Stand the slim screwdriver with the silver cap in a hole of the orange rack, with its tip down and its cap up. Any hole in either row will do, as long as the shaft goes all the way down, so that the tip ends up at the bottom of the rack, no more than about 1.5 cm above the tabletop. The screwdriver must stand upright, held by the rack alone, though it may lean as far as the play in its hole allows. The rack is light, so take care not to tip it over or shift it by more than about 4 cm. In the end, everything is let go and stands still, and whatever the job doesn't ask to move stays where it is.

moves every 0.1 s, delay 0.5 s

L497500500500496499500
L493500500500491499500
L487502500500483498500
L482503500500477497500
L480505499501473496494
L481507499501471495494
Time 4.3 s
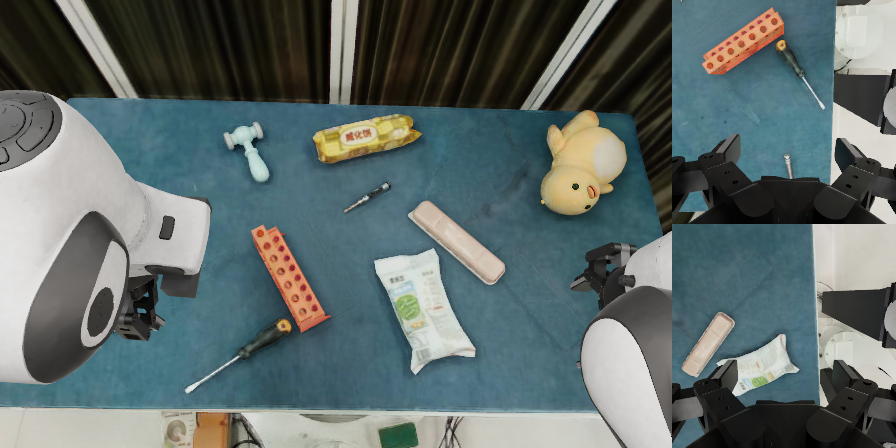C568 R576648278499600499490499400085e566563160 L452650290501600499493499400085e442563173

L482510499502471495494
L483512499502471495500
L483515498503471496500
L484516498503470496500
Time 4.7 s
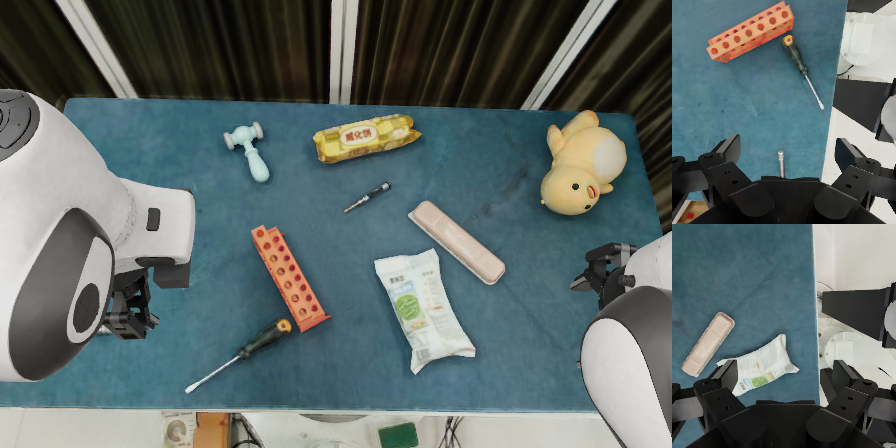C568 R576648278499600499490499400085e566563160 L448650290503600499510498401083e444563173

L484516497503470496500
L485516497504470496500
L485516497504470496495
L485517496504471497495
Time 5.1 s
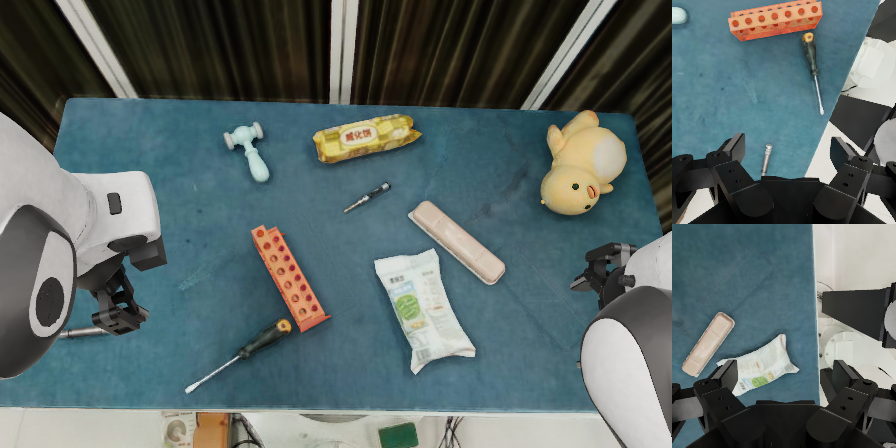C568 R576648278499600499490499400085e566563160 L442652290506600501537498407077e446563173

L486517496504471497495
L486518496505470497500
L487518497505470498500
L487518497505470498500
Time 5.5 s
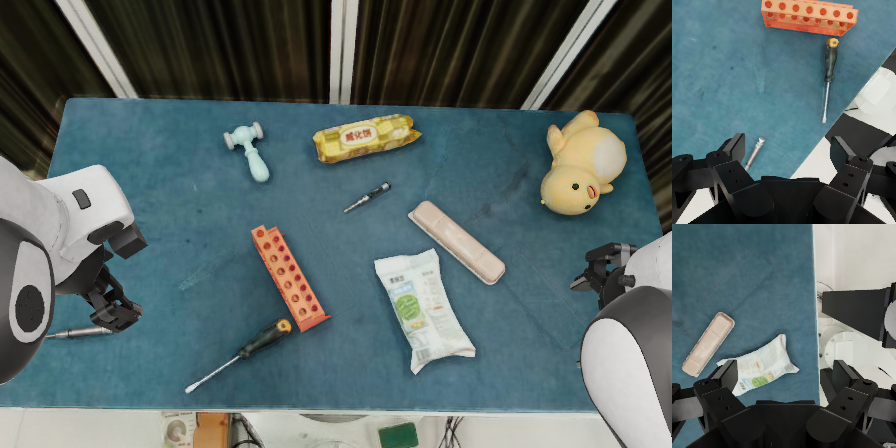C568 R576648278499600499490499400085e566563160 L436655291508600505562498422075e449563173

L488519496505470499500
L488519496505470499500
L488519496505471499494
L487519496505471500494
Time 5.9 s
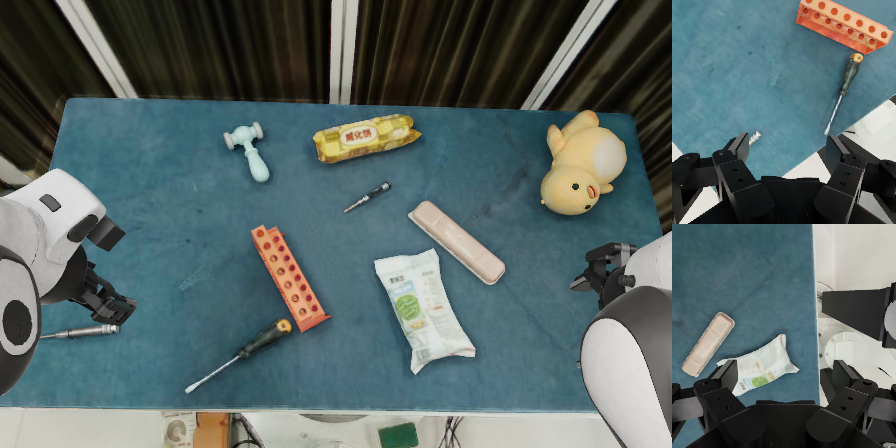C568 R576648278499600499490499400085e566563160 L431660291509599510582498442070e452563173

L487519496505470500494
L487520496504470500500
L487520496504470500500
L487521496504470500500
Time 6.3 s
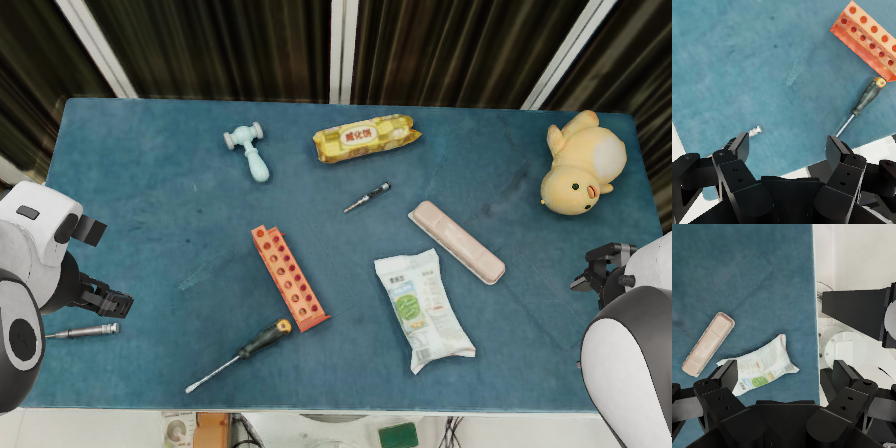C568 R576648278499600499490499400085e566563160 L427664291507598516595499468067e456563173

L487522497504471501500
L487523497504471501500
L487524497504471501494
L487524497503470501494
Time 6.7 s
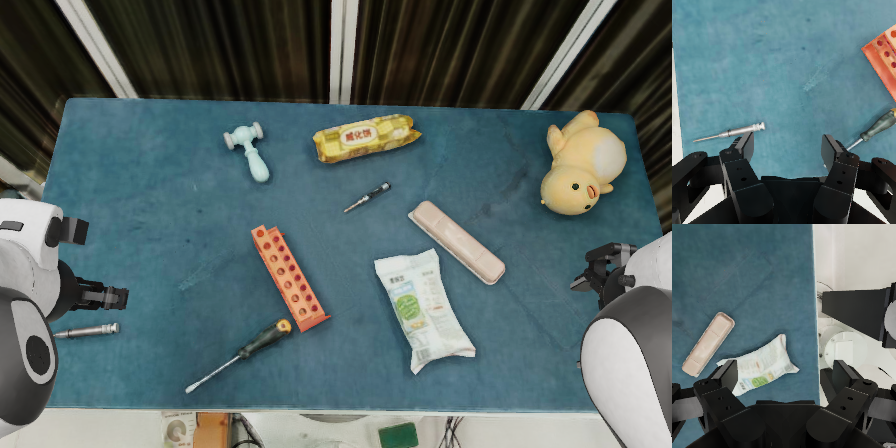C568 R576648278499600499490499400085e566563160 L423669291502598521600499495062e460563175

L486525497503470501495
L487525498503470501500
L487525498503471502500
L486525497503471502500
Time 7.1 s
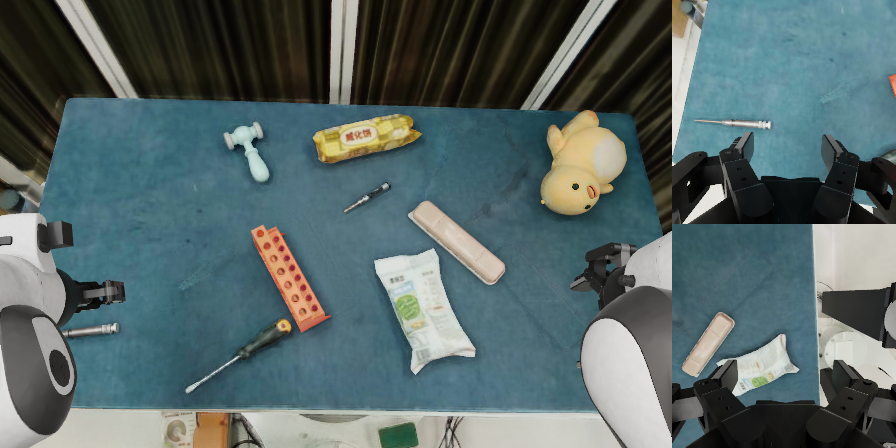C568 R576648278499600499490499400085e566563160 L419673291494597525597500523059e464563178

L486525497502471503500
L486524497502471503500
L487524497502470502494
L489524498503471502494
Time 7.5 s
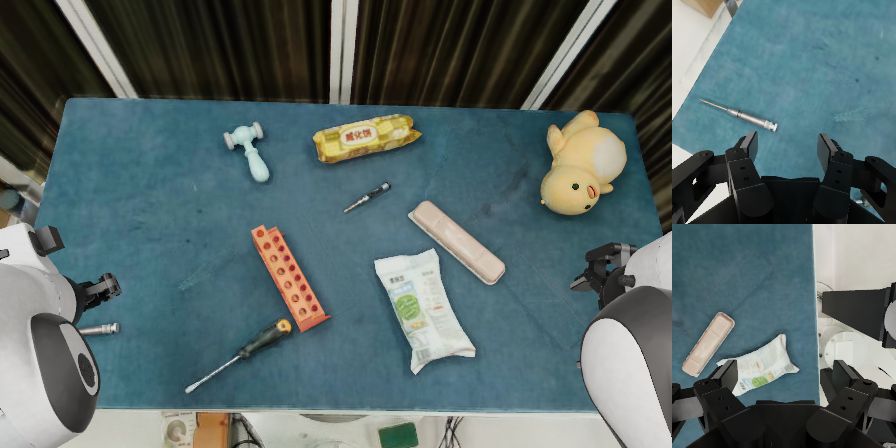C568 R576648278499600499490499400085e566563160 L416679291486596525586499550055e469562185

L490524499503471502494
L491524501503471502500
L491524502503471502500
L492523503503471502500
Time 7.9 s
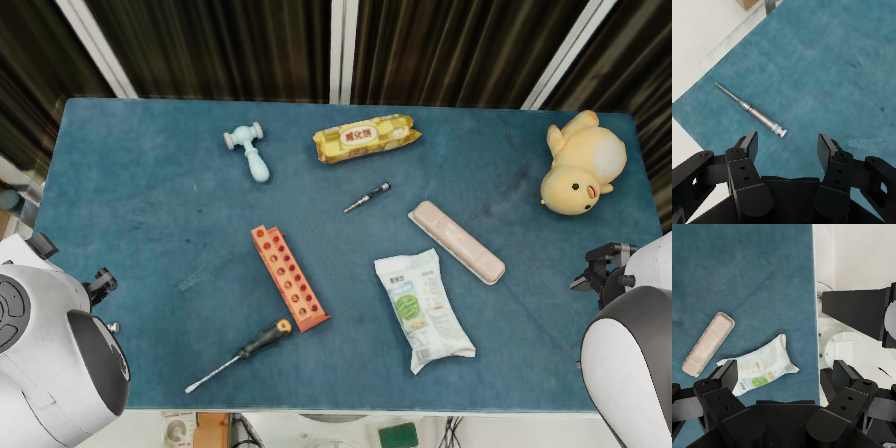C568 R576648278499600499490499400085e566563160 L412685290476595521569501572052e477562196

L492523504503472502500
L493522504502472502500
L494521504502474502500
L494518503502476502500
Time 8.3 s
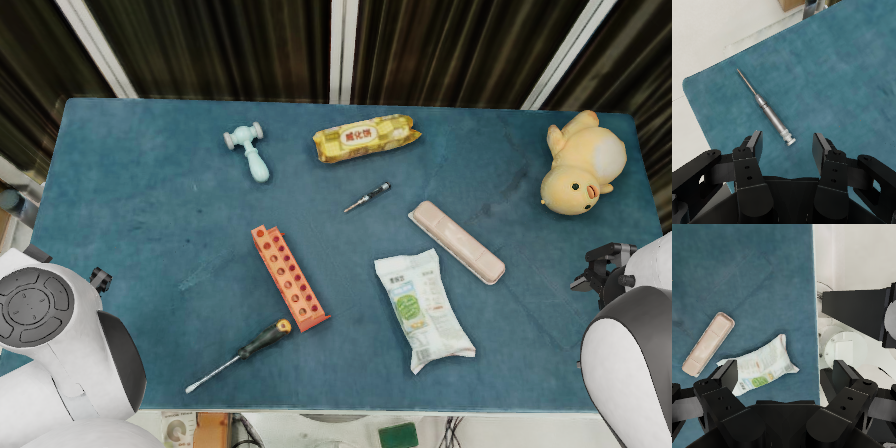C568 R576648278499600499490499400085e566563160 L409691288467593515545501589046e481563207

L495515502501479502500
L496510501500486501500
L496508499499487502500
L496507499499487502500e518516515
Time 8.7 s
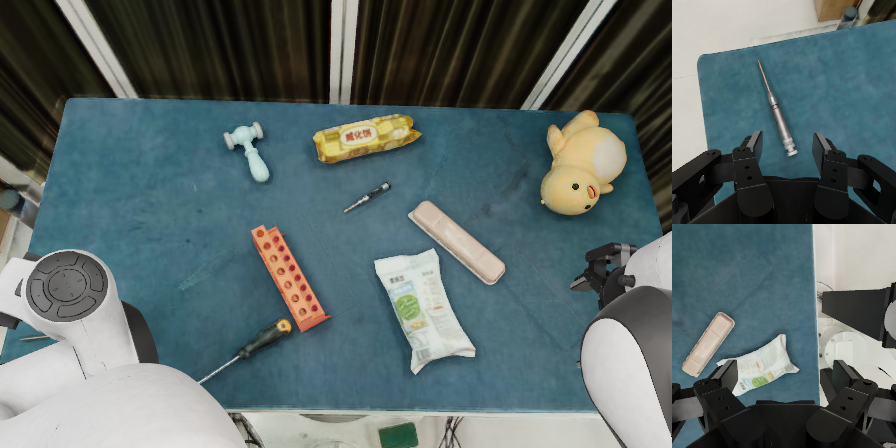C568 R576648278499600499490499400085e566563160 L407698289461592507519501598046e484566218

L495509498499486503500e521519516
L495509498499485503500
L495507498499488503500
L495504499499491503500
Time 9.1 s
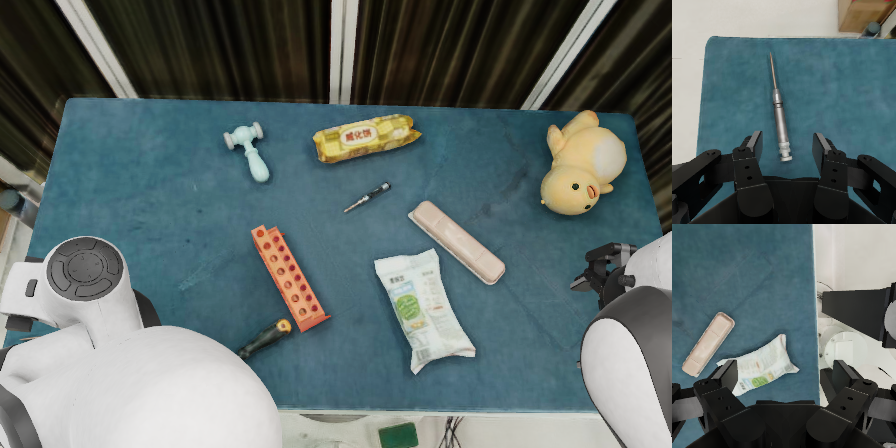C568 R576648278499600499490499400085e566563160 L407701289460592502503499600046e486568226

L496502499499494502500
L498501499499496501500
L498501499499497501500
L499501499499497501500
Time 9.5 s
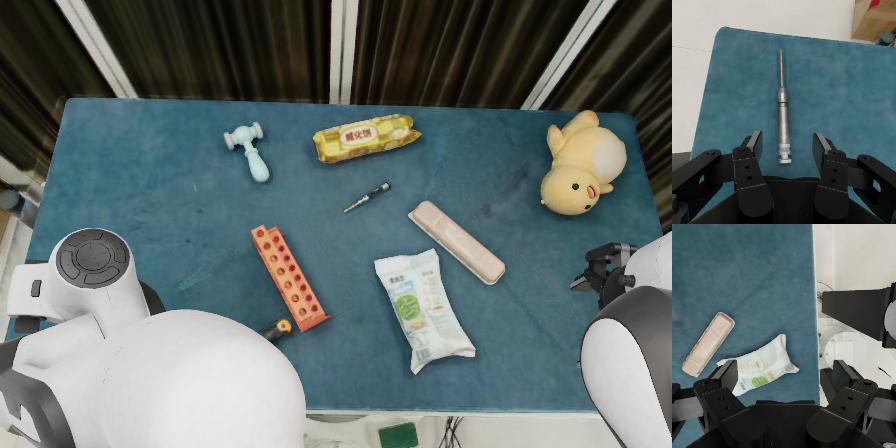C568 R576648278499600499490499400085e566563160 L406704289459591497491499600046e489571229

hold
hold
hold
hold
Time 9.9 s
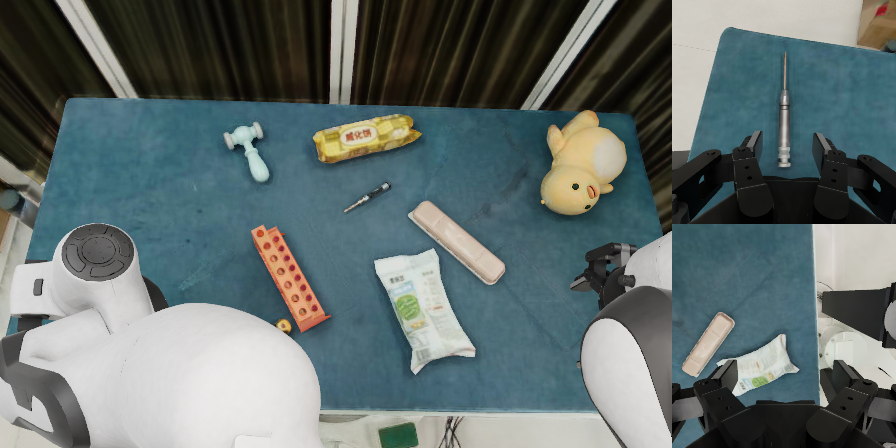C568 R576648278499600499490499400085e566563160 L406704289458591495488500599046e491573231

hold
hold
hold
hold
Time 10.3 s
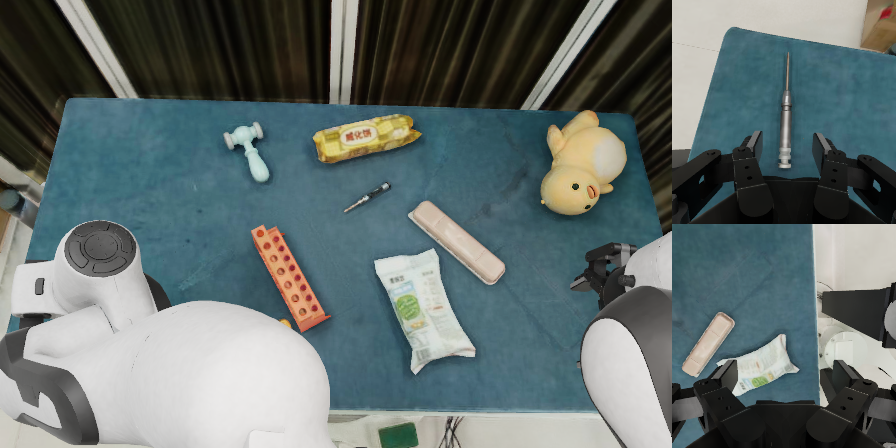C568 R576648278499600499490499400085e566563160 L405705289458590494486500599046e492574231

L497510499
L492519497
L488527498
L486530499
L489528502503501497500
L491524505504502497500
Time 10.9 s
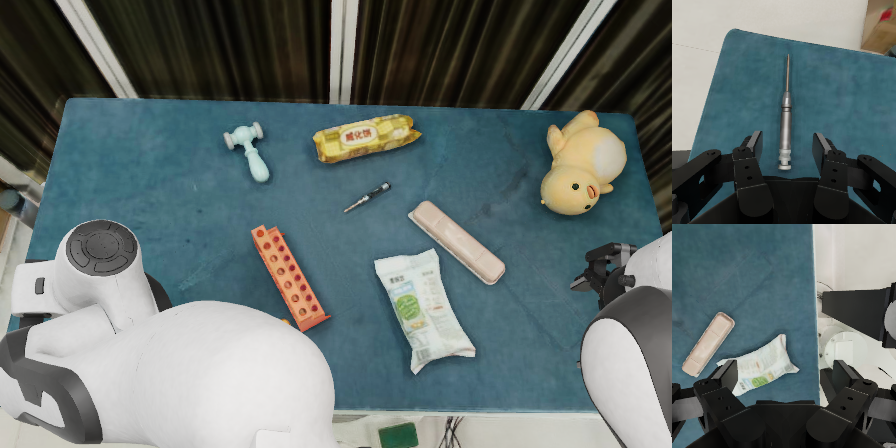C568 R576648278499600499490499400085e566563160 L405705289457590493486501599046e492575233

L495517507504502497500
L497512507504503497500
L500506508503504497500
L501503508503504498500e488497505
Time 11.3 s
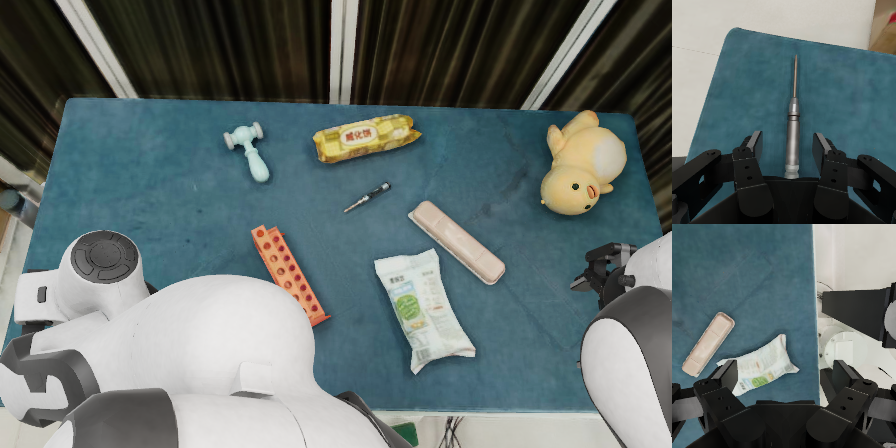C568 R576648278499600499490499400085e566563160 L400714286456589490485503599046e488577243

L502500508503504498500e492496501
L502499507502504498500
L502499507502504499500
L502499507502504499500
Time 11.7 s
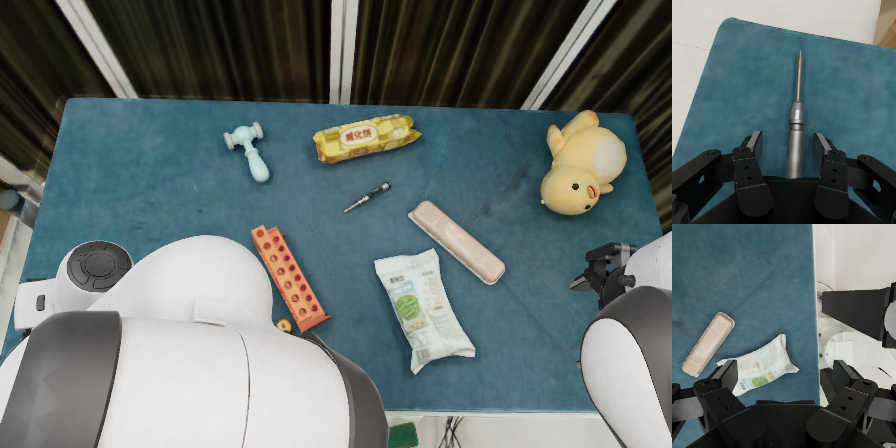C568 R576648278499600499490499400085e566563160 L398720286457590491483502599046e483578251

L502499507502504499460
L502499507502504499460
L503496507502504499460
L500500500500500500500
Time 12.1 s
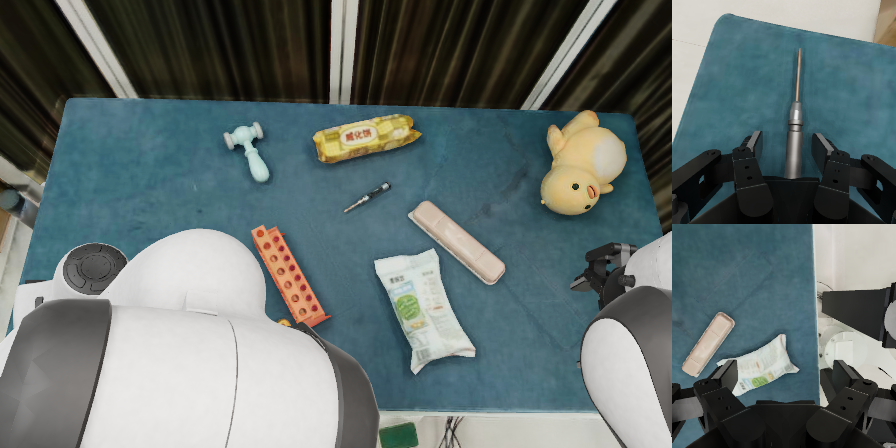C568 R576648278499600499490499400085e566563160 L398720286458590491483501599046e481579252

L500500500500500500509
L500500498500500500518
L500500497499500500519
L500500498500500500515
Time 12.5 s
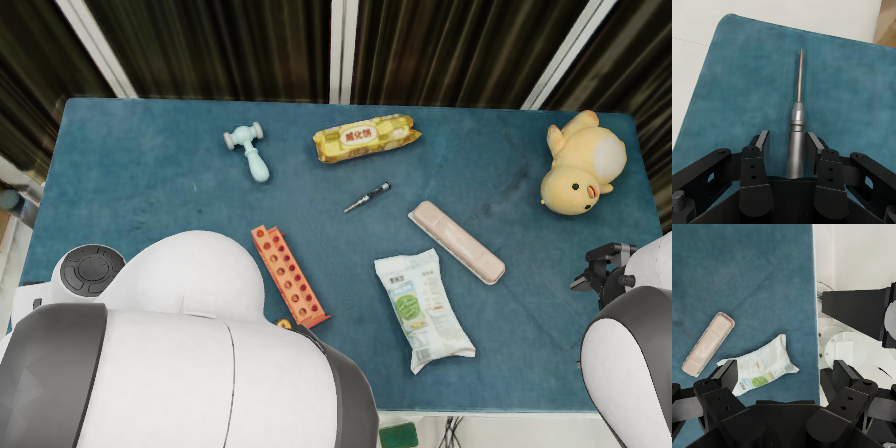C568 R576648278499600499490499400085e566563160 L398719286458590492483500598025e481578252

L500500499500500500507
hold
hold
L500498502
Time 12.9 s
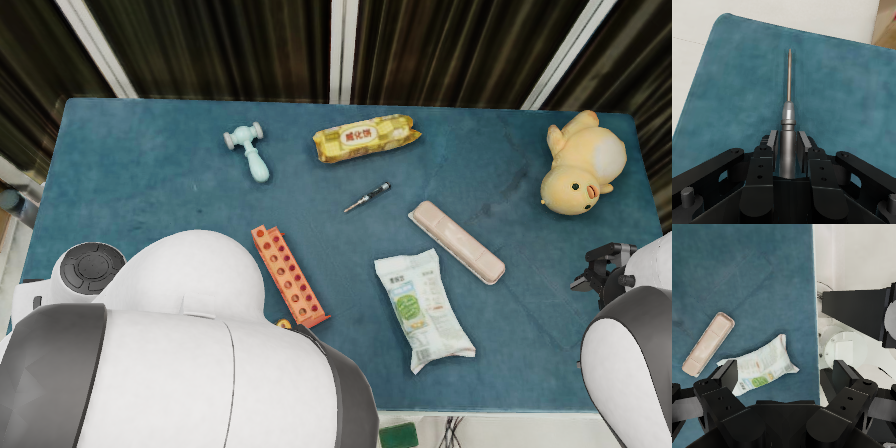C568 R576648278499600499490499400085e566563160 L398720286458591492482500598027e481578252

L500496504
L500496504
L500496504
L500496504501501501466
L500496503501501501466
L500497502501501501470
L500498500500500501478
L500499499500500501485
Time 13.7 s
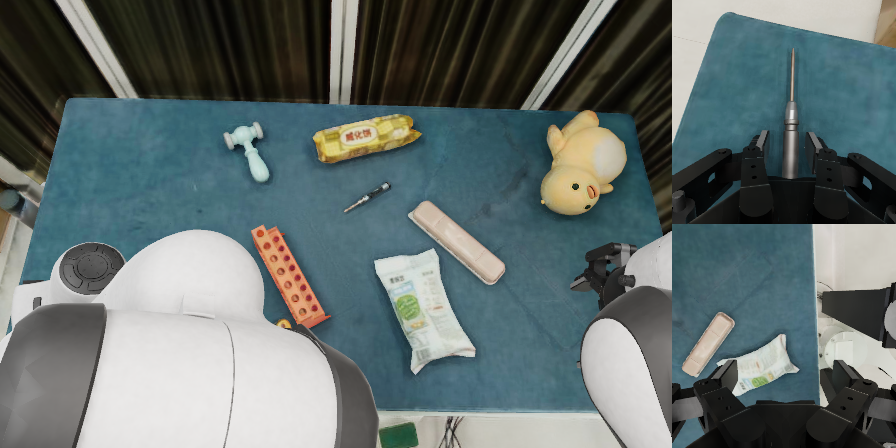C568 R576648278499600499490499400085e566563160 L398720286459591492482501598034e481578251

L500499499500500500485
L499500498500500500485
L499500497
L499501497
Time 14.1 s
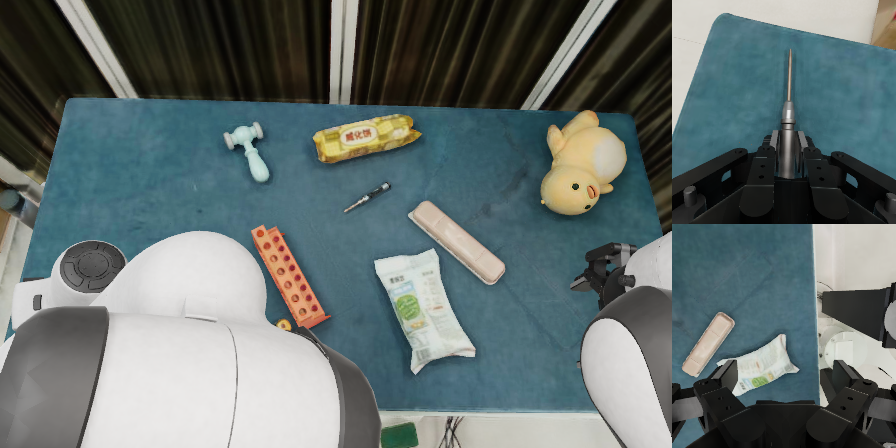C568 R576648278499600499490499400085e566563160 L398719287458591493483500598015e482578251

L500501497
L500500498
L503494500
L505488501
L512477503501501495490
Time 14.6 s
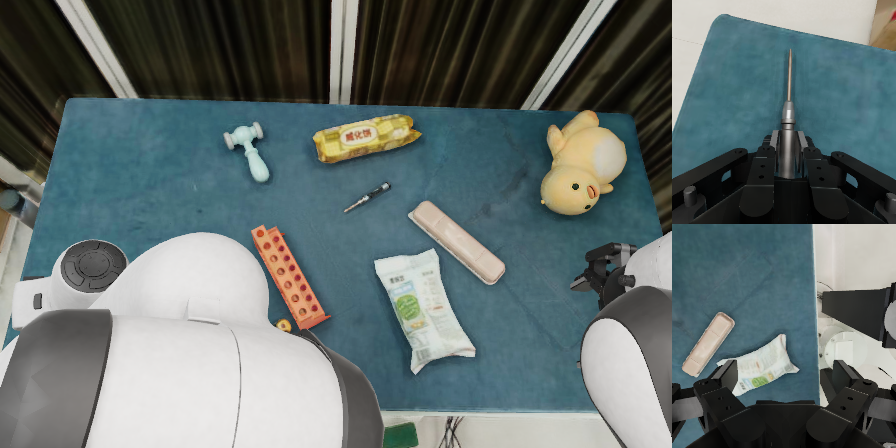C568 R576648278499600499490499400085e566563160 L398719287458590493483500598015e482578251

L518469503501502490490e501475457
L526462505502503483490e489464442
L533458505503505476490
L539458504504507471490
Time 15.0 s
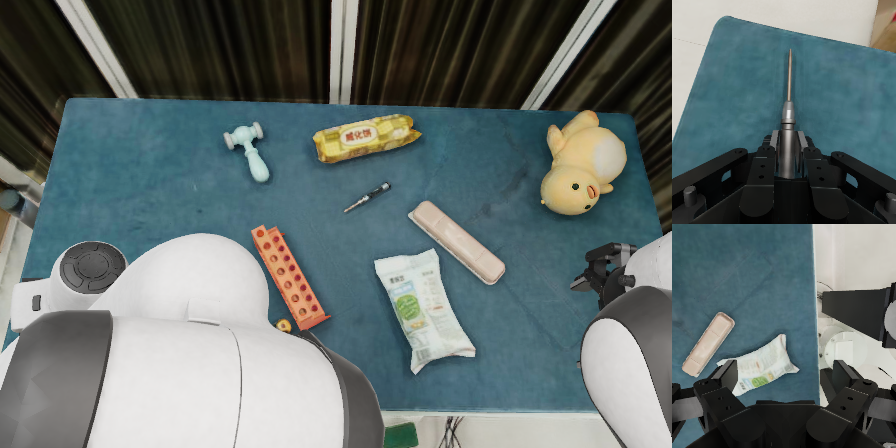C568 R576648278499600499490499400085e566563160 L398717287458590493482499598015e483577248

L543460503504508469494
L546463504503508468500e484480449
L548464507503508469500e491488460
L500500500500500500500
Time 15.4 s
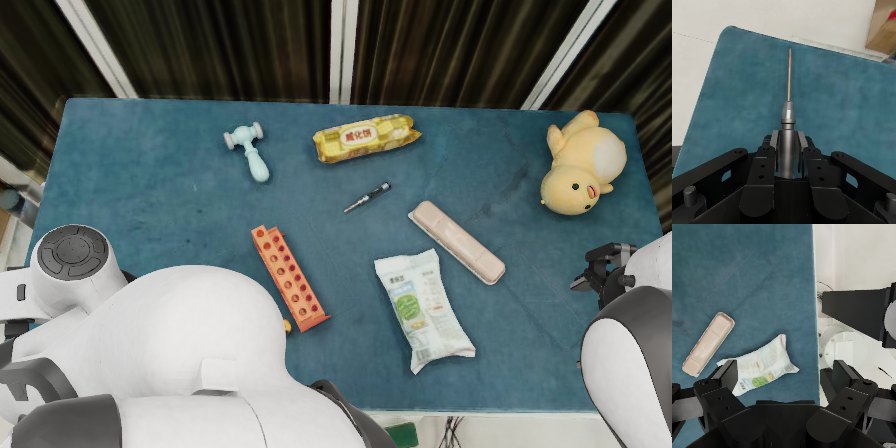C568 R576648278499600499490499400085e566563160 L401705290465594495482498598006e485572236

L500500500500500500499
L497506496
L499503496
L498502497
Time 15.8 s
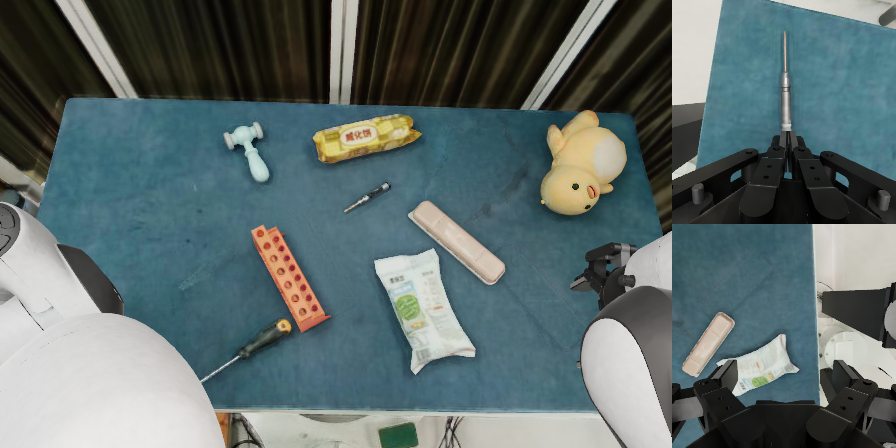C568 R576648278499600499490499400085e566563160 L413693290494600499485500599001e482565220

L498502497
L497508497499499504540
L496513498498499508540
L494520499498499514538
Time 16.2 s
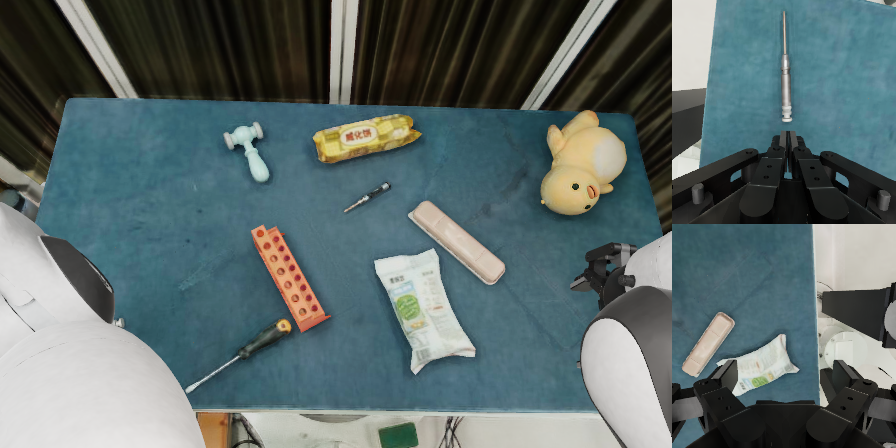C568 R576648278499600499490499400085e566563160 L413692291495600500485500599001e481564218

L492525499497498517529
L490528498496498520521
L488528498496498521513
L485527499496498522500
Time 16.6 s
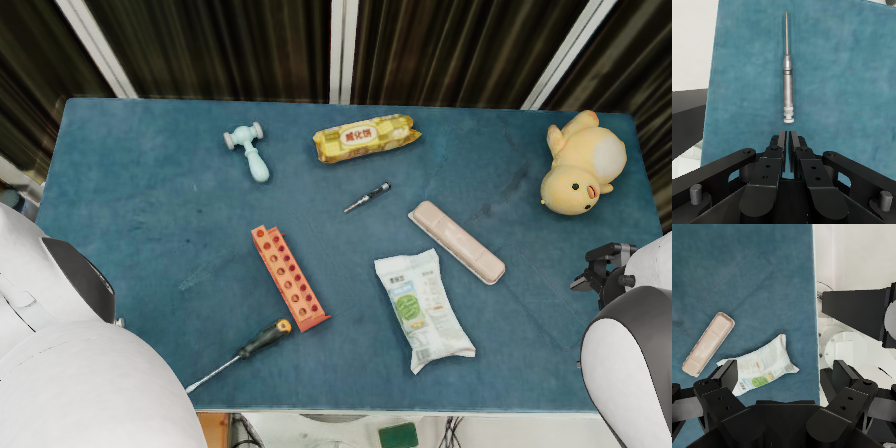C568 R576648278499600499490499400085e566563160 L413694290493600499485500599013e482565220

L483526499496498522500
L481524500496499522500
L481521502496499521500e545551527
L485514506497500516500e537544519
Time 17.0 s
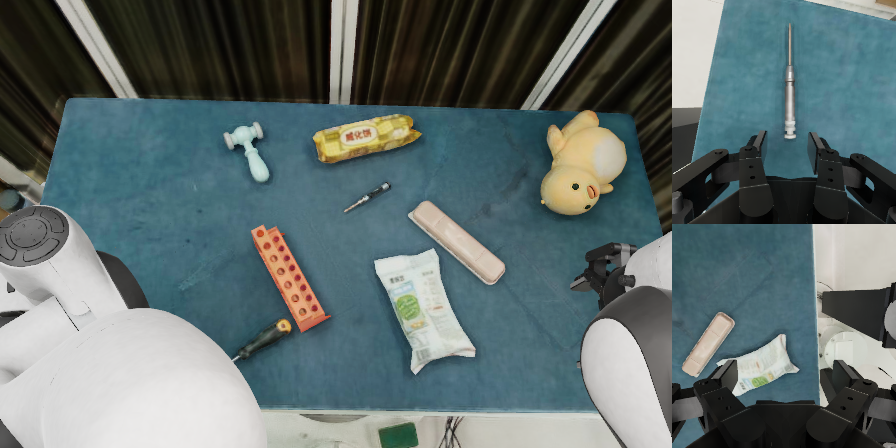C568 R576648278499600499490499400085e566563160 L412702290476597495482501598042e486569226

L487511509499500513500
L488509511500500511500
L490509511501500509500
L493506511501500506500
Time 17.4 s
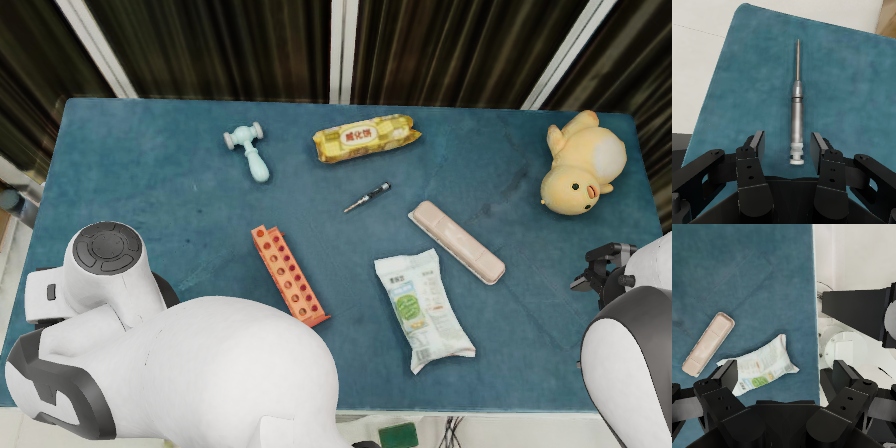C568 R576648278499600499490499400085e566563160 L408711287458590489479502598042e495578234

L495506511502500503500
L496506512
L497507512e500508511
L498507512e499507511
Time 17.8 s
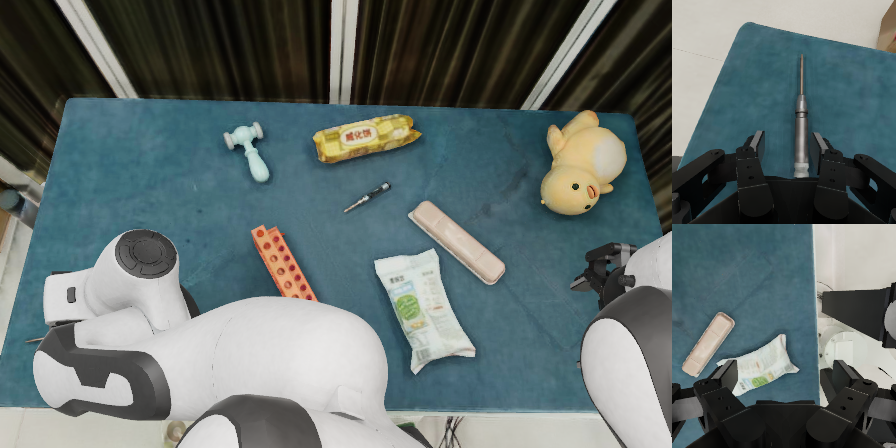C568 R576648278499600499490499400085e566563160 L405714286448584486478503598042e502587238

L498507512
L498505512501503500500
L499504512501504500500
L500502512501504500500
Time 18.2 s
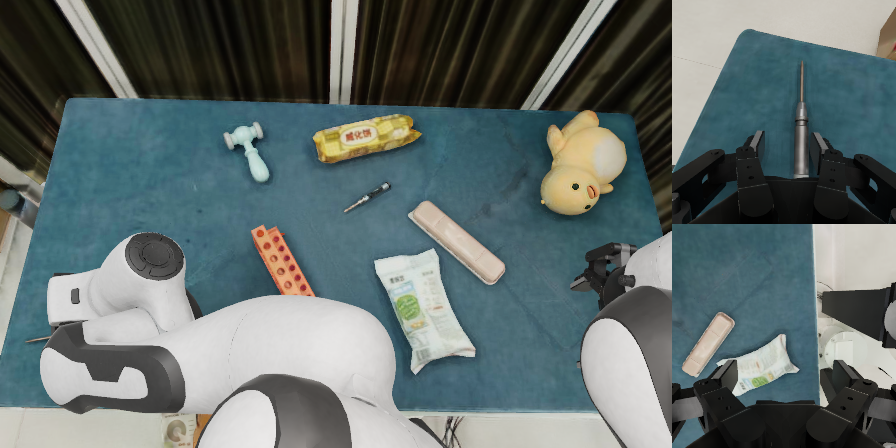C568 R576648278499600499490499400085e566563160 L403716285445582485477502597042e504591240

L501501512501504499500
L501501512501503499500
L501501512501503499500
L501501511
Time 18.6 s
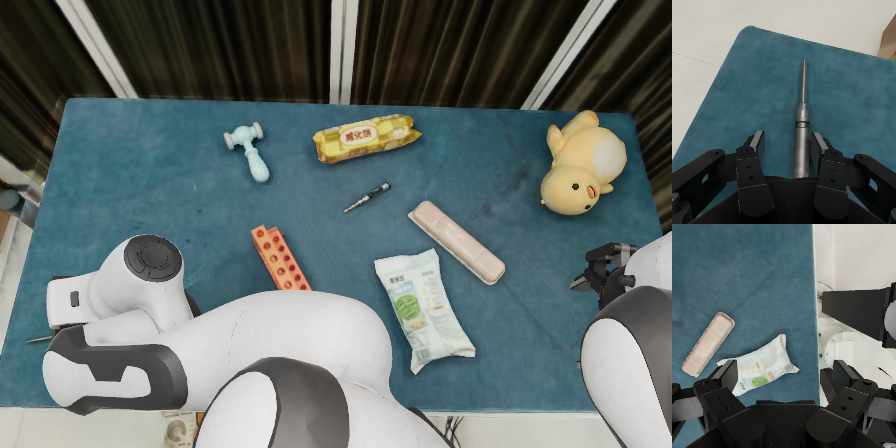C568 R576648278499600499490499400085e566563160 L402717285445582485476501597042e504592242

L501501507
L500500504
hold
hold
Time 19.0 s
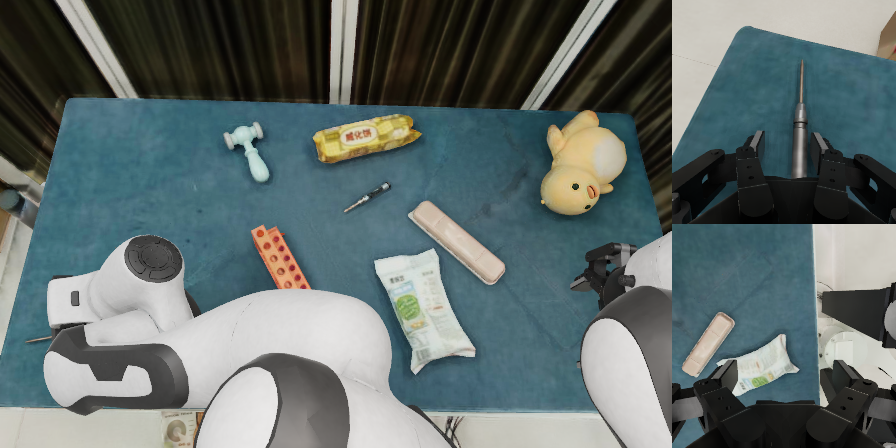C568 R576648278499600499490499400085e566563160 L402718286445582486477501597042e504593243

hold
hold
L499502499
L497504499
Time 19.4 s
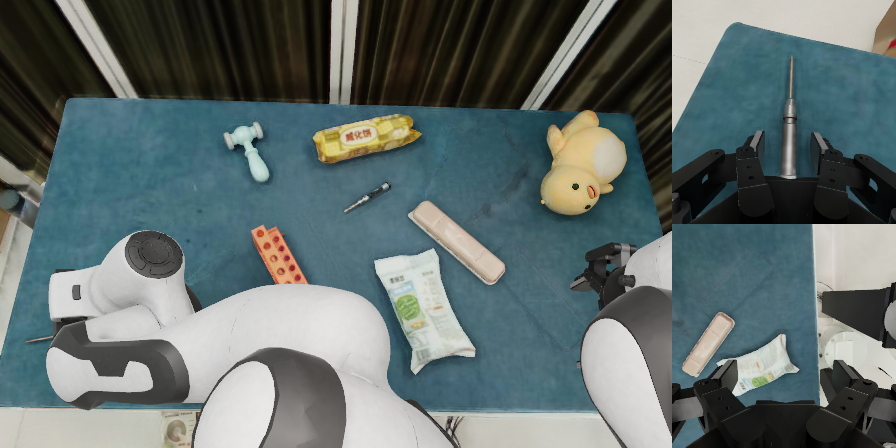C568 R576648278499600499490499400085e566563160 L402718288445583487478501598042e504593244

L497505499
L496505499
L498504500
L499502501
L500501501
L500501502
L500501501500501500460
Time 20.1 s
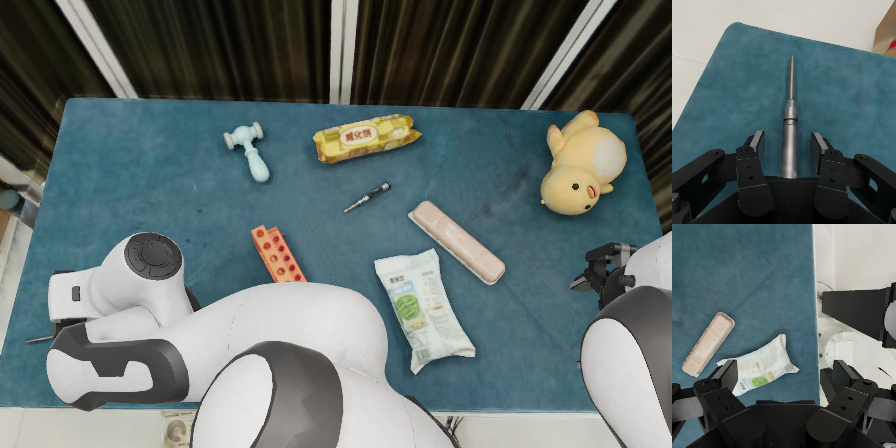C568 R576648278499600499490499400085e566563160 L401719288445583487478501598042e503593245

L500501501500501500460
L500500501500500500461
L500501498500500500470
L501499497500499499479
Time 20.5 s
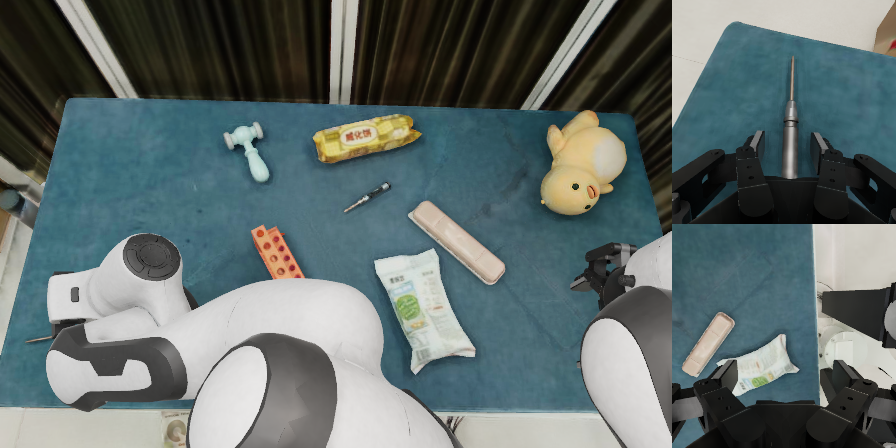C568 R576648278499600499490499400085e566563160 L401719288445583487478501598042e503594246

L502499497499499499485
L502499497499499499485e503500496
L502499497499499499485
L502499497
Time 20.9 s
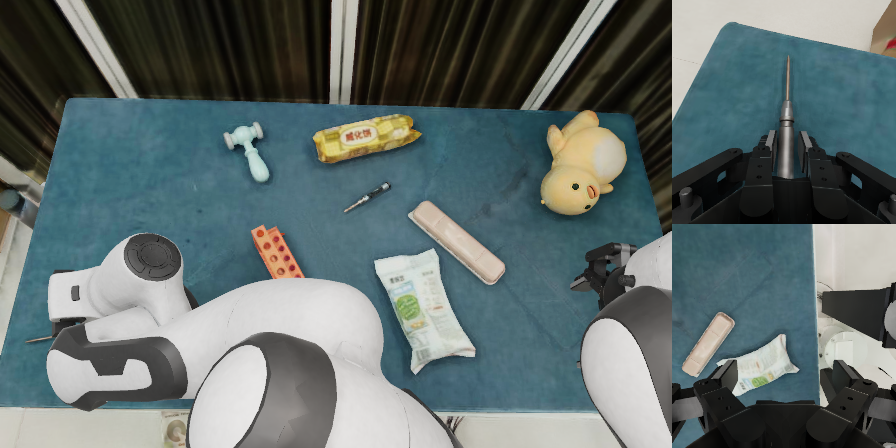C568 R576648278499600499490499400085e566563160 L401719289445582488479500598015e503594246

L502499497
L502499497
L502499497
L502499497
L502499498
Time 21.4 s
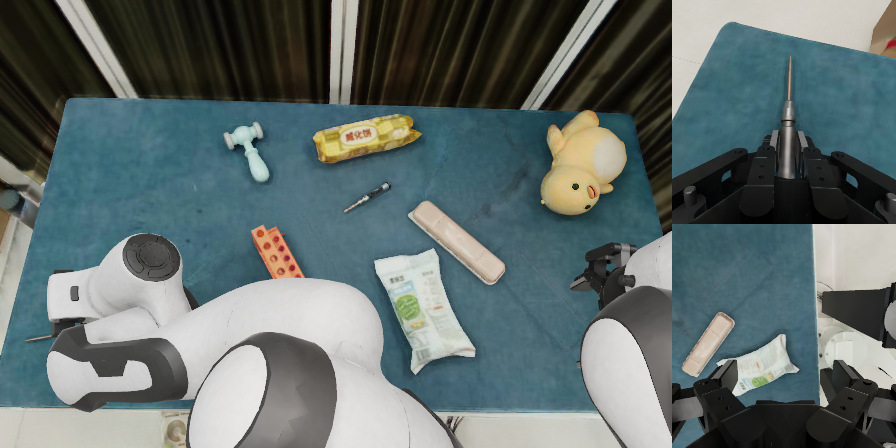C568 R576648278499600499490499400085e566563160 L401719289445583489479500598015e503594246

hold
hold
hold
hold
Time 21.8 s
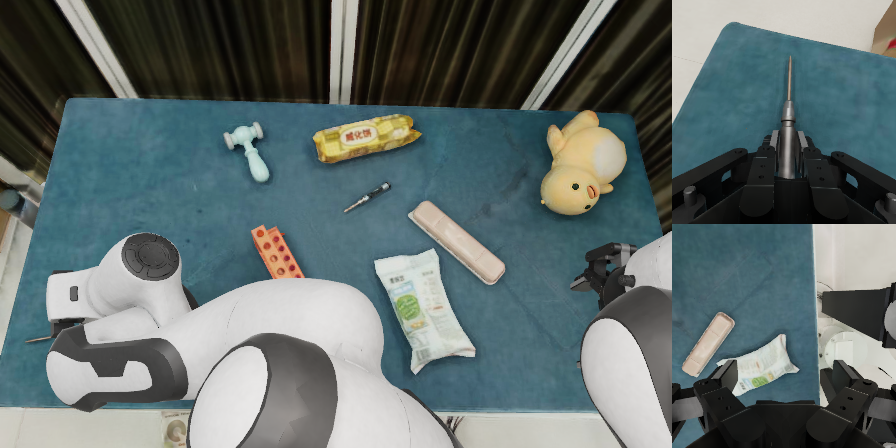C568 R576648278499600499490499400085e566563160 L401719288445583487478501598015e503594246

hold
hold
L502493501
L504487501
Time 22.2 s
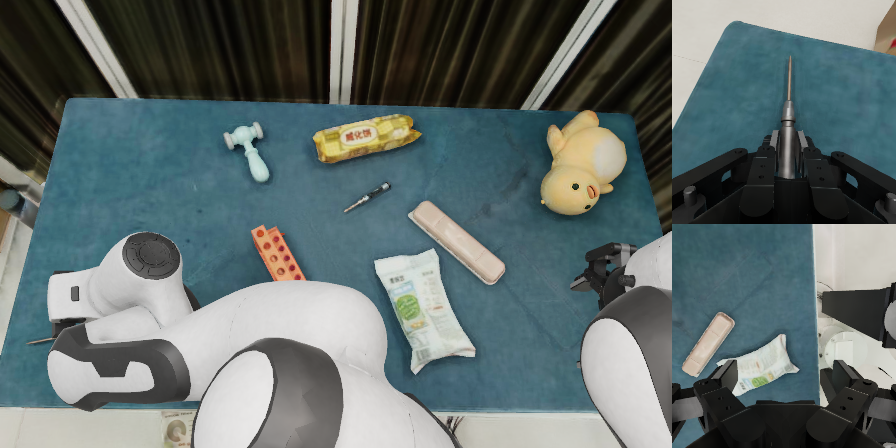C568 R576648278499600499490499400085e566563160 L401719288446583487478501598015e504594245

L510477502501502496490
L514469502502503491490
L521461501503504484490
L528458499504504477490e467440451
L534459498504504472490e460438447
L538463497503505470490
